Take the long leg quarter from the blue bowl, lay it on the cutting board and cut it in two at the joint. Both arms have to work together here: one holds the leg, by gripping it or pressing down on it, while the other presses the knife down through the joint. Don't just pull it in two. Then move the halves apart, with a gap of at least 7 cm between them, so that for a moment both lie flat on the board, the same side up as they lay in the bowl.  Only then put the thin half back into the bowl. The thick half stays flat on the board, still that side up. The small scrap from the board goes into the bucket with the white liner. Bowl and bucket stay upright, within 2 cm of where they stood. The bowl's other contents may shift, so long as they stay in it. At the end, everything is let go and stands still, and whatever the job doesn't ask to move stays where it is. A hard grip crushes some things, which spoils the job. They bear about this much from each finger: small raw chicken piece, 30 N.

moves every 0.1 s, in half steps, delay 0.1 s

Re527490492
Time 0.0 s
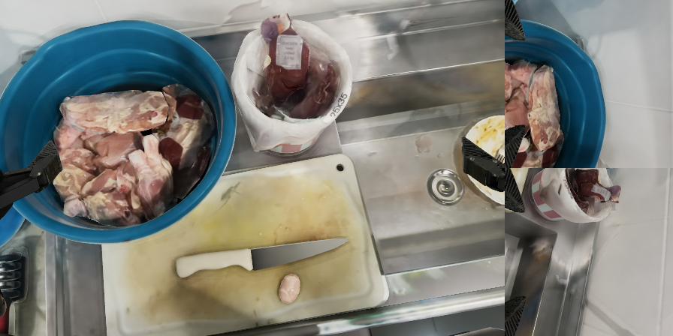C572 R577655318464557573590500544095e590647200 L413663315510560579599495491095e436650199

Re554478486
R512502498e566470483
R512502497e566466483
R511502496e565464485
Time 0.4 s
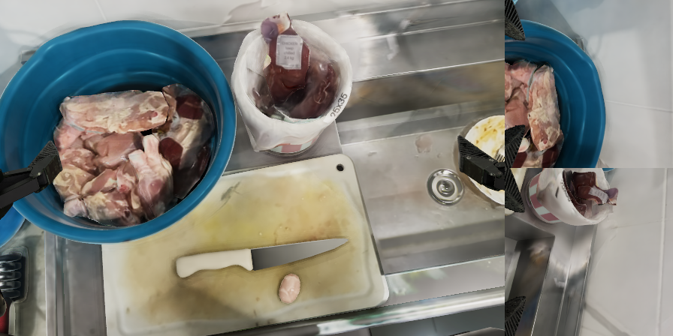C572 R576655318462556573590502544095e598643198 L413663315510560579599495491095e436650199

R512502498e565460485
R522502501499502493500e572452485
R528502501500504491500e566452487
R525500502501504494500
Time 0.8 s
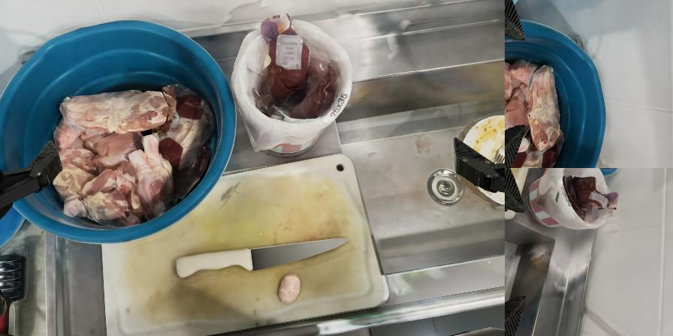C572 R574655317461557573589503546095e608638195 L413663315510560579599495491095e436650199

R521500502
R511496505
R507496503
R502498501
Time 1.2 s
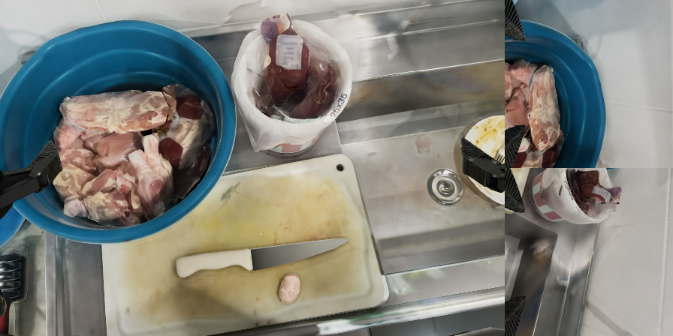C572 R577655317463558573590501544095e612635195 L413663315510560579599495491095e436650199

hold
hold
hold
hold
